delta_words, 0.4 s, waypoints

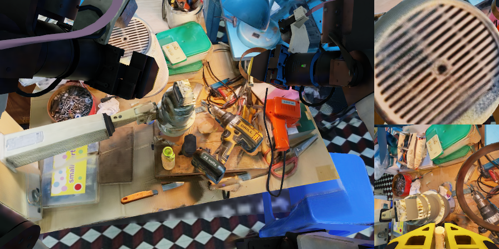R 157 446 320, -58 67 45, 80 58 15, 8. L -94 353 257, 31 81 49, 90 -9 -42, 92. Camera 734, 4 92 40, 100 -4 0

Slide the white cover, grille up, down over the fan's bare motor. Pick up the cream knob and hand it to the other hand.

R tipaway 0 close 8 L right 62 down 12 away 2 tipaway 5 cw 26 tipleft 2 close 17
